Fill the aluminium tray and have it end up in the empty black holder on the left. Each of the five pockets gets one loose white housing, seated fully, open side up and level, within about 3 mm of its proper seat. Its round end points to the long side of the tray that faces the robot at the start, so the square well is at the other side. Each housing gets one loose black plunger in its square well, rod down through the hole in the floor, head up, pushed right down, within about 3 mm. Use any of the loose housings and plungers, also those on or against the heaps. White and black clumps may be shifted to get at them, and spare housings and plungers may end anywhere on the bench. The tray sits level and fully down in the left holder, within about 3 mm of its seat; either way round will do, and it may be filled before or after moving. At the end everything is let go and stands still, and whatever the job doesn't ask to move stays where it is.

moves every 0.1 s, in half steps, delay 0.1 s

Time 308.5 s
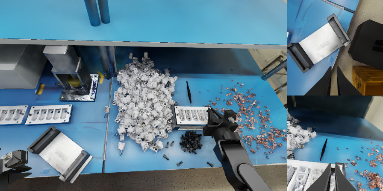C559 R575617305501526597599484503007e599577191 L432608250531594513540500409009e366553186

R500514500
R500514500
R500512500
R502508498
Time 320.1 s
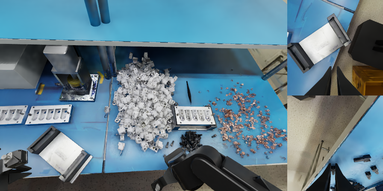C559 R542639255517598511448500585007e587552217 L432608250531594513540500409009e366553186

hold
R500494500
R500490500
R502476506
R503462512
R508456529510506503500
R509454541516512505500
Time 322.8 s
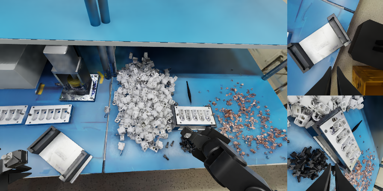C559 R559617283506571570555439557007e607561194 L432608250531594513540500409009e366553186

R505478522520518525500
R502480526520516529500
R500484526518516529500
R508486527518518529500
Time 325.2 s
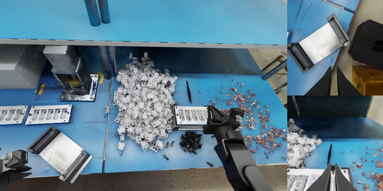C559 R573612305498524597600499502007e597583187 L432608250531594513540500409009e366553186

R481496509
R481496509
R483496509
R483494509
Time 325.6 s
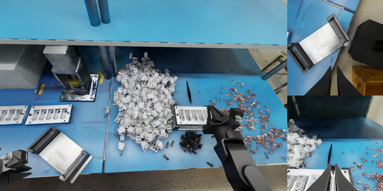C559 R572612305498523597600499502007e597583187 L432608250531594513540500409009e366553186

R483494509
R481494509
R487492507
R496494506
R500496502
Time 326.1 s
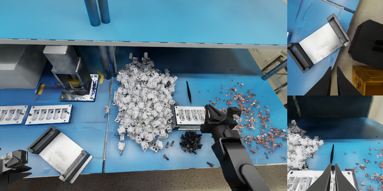C559 R570611306497523597600500503007e596583188 L432608250531594513540500409009e366553186

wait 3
R498502500
R498506498
R496512496
R496516496
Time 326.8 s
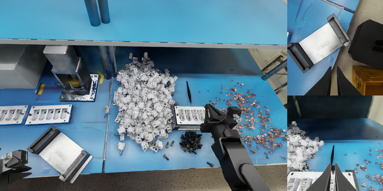C559 R570611306497522598600501503007e595584188 L432608250531594513540500409009e366553186

R496520494
R494520494
R497520492
R499522492
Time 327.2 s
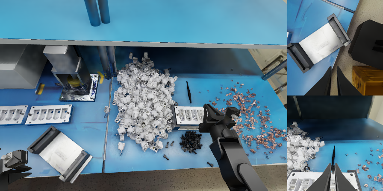C559 R569611306497521598600502503007e595584188 L432608250531594513540500409009e366553186

R501520490
R501520490
R499518492
R499516492
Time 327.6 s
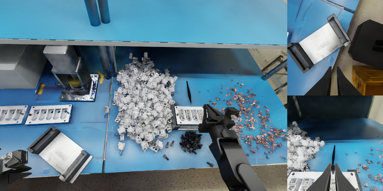C559 R569612306497521598600502503007e595584188 L432608250531594513540500409009e366553186

R499516492
R498514494
R498508496
hold
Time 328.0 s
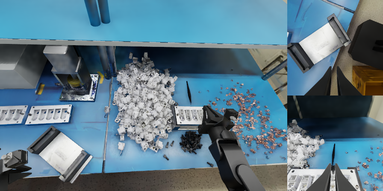C559 R569614306497522597600502503007e595585188 L432608250531594513540500409009e366553186

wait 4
R498502500
R498504500
R496508498
R496512498
R496516496
R498516498
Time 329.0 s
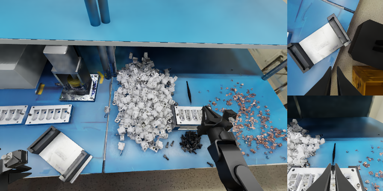C559 R568615305497522598600501503007e594585188 L432608250531594513540500409009e366553186

R498518498
R498520498
R498516498
R498514498
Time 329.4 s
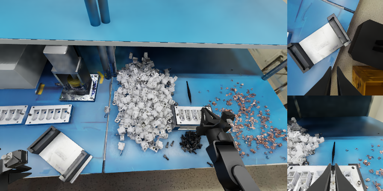C559 R568618305498522598600501502007e593586188 L432608250531594513540500409009e366553186

R498514500
R498514500
R498514500
R498510500
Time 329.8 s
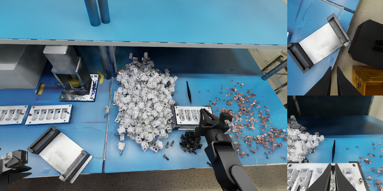C559 R568619305498522598600501502007e593587188 L432608250531594513540500409009e366553186

R500508498
R498506498
R498504500
R498504500500498500516
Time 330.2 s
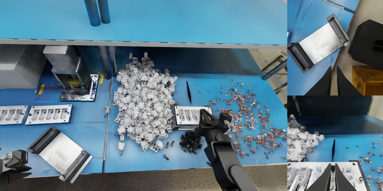C559 R569620305498522598600501502007e592587188 L432608250531594513540500409009e366553186

R498502500500500500516
R500502500500500500510
hold
hold
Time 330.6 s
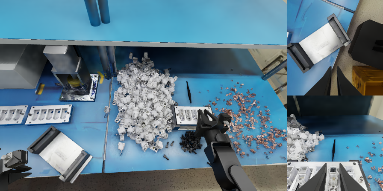C559 R568620305497522598600501503021e592587188 L432608250531594513540500409009e366553186

hold
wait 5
R502496502494500500500
R504492504488500499500
R503484508480500499500
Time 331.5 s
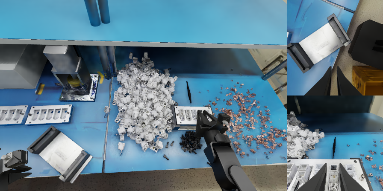C559 R568622305497527596600501503021e592586189 L432608250531594513540500409009e366553186

R499484510470500498500
R499478510468498496500
R501472510470498498500
R503476508470500498500
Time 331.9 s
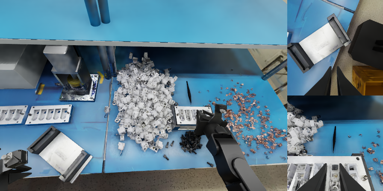C559 R567624305498549587600501502021e593582193 L432608250531594513540500409009e366553186

R507478511472500498500
R507482511474498498500
R509490509474500498500
R509492509482502499500
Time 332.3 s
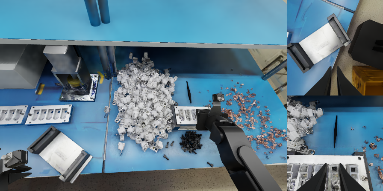C559 R567623305498570571600500503022e593577199 L432608250531594513540500409009e366553186

R511494509488502499500
R508496505494502500500
R504494504
R498492504500500502488
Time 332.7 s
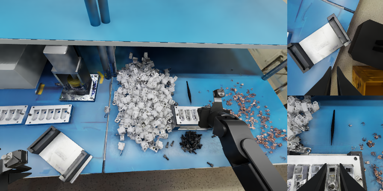C559 R569623306499574567600499502022e592574201 L432608250531594513540500409009e366553186

R498492504500500502488
R500492504502500502495
R500494504
R500494502
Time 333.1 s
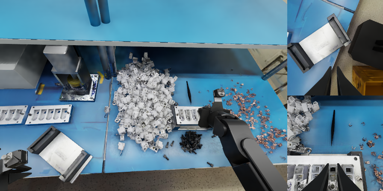C559 R569623306499574567600500502014e592574201 L432608250531594513540500409009e366553186

R500494502
R502494502500500500506
R504492502
R504492500
R504494498498500500500
R504494496
R504494496
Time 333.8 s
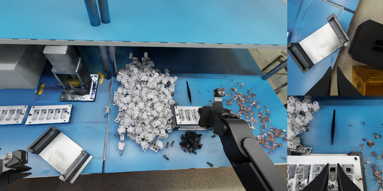C559 R569623306499575566600500502014e592574201 L432608250531594513540500409009e366553186

R502496494498500500500
R500498494
R498496496498498500500
R498496496
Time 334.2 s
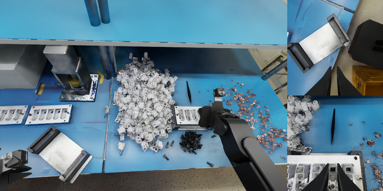C559 R569623306499576565600501502014e592574201 L432608250531594513540500409009e366553186

R500496496
R500496496
R500496496500498500514
R500498496500498500509
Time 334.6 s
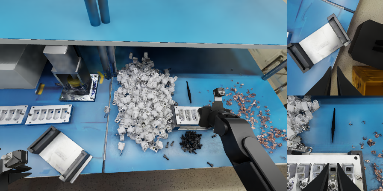C559 R568622306498576565600501502017e592574201 L432608250531594513540500409009e366553186

R504500498
R506502498
R506502498
R504502498
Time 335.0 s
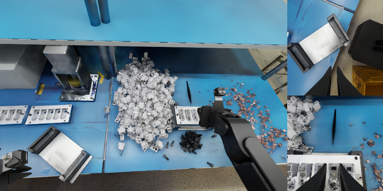C559 R568622305498576565600501502023e593573201 L432608250531594513540500409009e366553186

R502498498
R500494500
R500484496
R499476492
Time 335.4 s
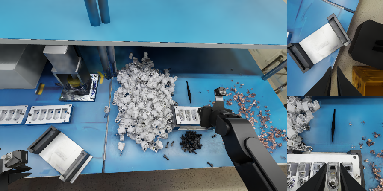C559 R569621305498576564600501502023e594573200 L432608250531594513540500409009e366553186

R499474478
R499480462
R496488446e527520454
R495486448e523520453
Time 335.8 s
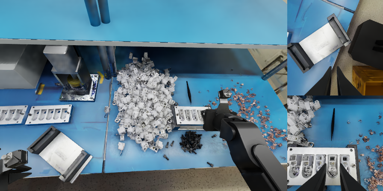C559 R569618298498577563600500502023e598573196 L432608250531594513540500409009e366553186

R496484464
R498484472
R502484476
R502490476
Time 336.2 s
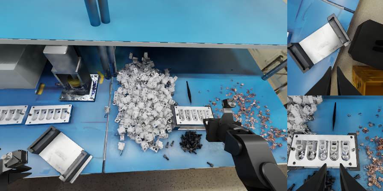C559 R569616291498577564600500503023e601575190 L432608250531594513540500409009e366553186

R501492480
R501492484
R501492490
R503492490
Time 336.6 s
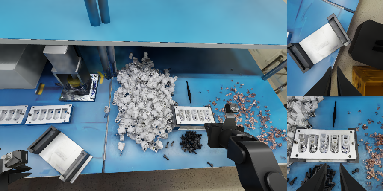C559 R568616288498576564600500503023e603575187 L432608250531594513540500409009e366553186

R505492486
R505494484
R505494492
R502494498
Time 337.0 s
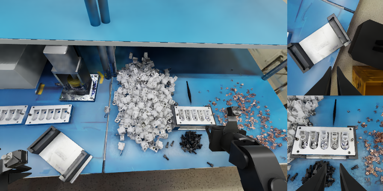C559 R569615285498576565600500503023e604575186 L432608250531594513540500409009e366553186

R504496500
R504496502
R504496502
R504496502
hold
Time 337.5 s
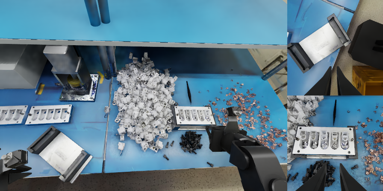C559 R569615285498576565600500503023e604575185 L432608250531594513540500409009e366553186

hold
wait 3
R503498492496500500500
R505496484492498499500
R514496469486494499500
